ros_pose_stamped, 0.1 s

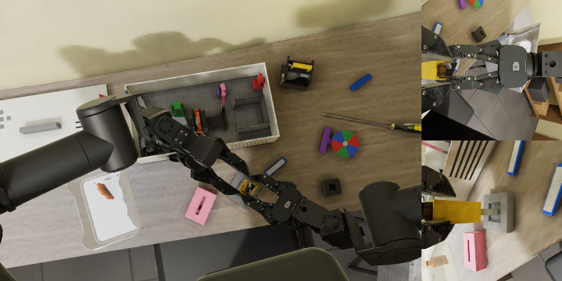R 217 -61 112, 45 53 -72, -76 65 0, 34. L 237 -36 169, -54 -62 -57, -75 66 -1, 37. Camera 202 34 990, 16 -3 -99, -16 -99 0
right_pose: {position: {x: 0.2165, y: -0.0605, z: 0.1117}, orientation: {x: -0.388, y: 0.843, z: 0.157, w: 0.337}}
right_gripper: {position: 0.0344}
left_pose: {position: {x: 0.2367, y: -0.0362, z: 0.1693}, orientation: {x: 0.364, y: -0.809, z: 0.192, w: 0.419}}
left_gripper: {position: 0.0374}

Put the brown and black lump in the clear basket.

right_gripper: {position: 0.0000}
left_pose: {position: {x: 0.2300, y: -0.0426, z: 0.1623}, orientation: {x: 0.365, y: -0.808, z: 0.191, w: 0.420}}
left_gripper: {position: 0.0363}
